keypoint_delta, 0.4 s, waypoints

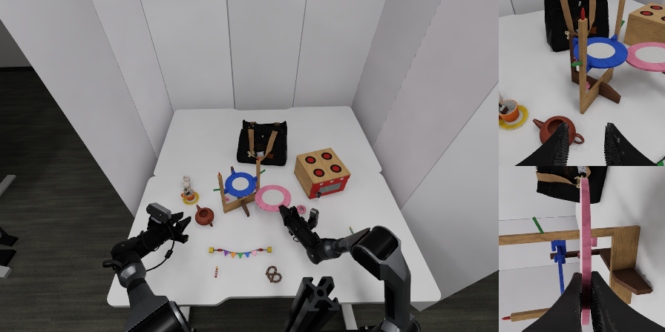R 115 828 542, -46 15 88, 4 99 -15, 6. L -228 707 432, 46 44 77, 86 1 -51, 26. Camera 961, -1 73 68, 100 2 0

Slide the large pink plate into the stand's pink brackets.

R452500456475507484475495486 L500500500504500498496500502
